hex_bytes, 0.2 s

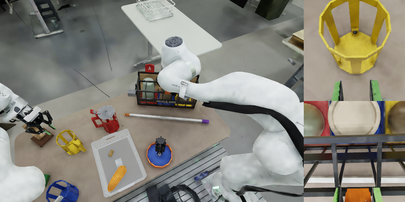R 90 711 617, 2 98 18, 100 -1 -8, 31. L -530 803 402, 57 78 -24, -39 -1 -92, 31. Camera 943, 0 80 60, 100 0 0

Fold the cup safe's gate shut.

86F8028048047737EBFFD800800800800800800A09
